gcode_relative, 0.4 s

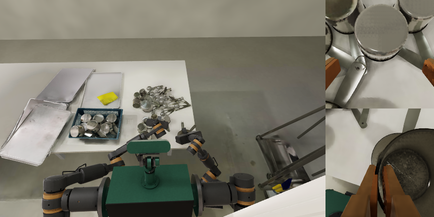R 413 -202 114, 51 20 -84, 30 -95 -5, 3. L 536 -50 60, 46 -10 -88, -22 -97 -1, 72. Camera -163 -27 1265, 57 -4 -82, -4 -100 2

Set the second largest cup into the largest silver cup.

T1 G91 G1 X14.3 Y7.6 Z-6.1 A-0.1 B-0.1 C-0.1 S0.0
T2 G91 G1 X10.7 Y-3.5 Z-3.3 A0.0 B0.0 C0.0 S72.0
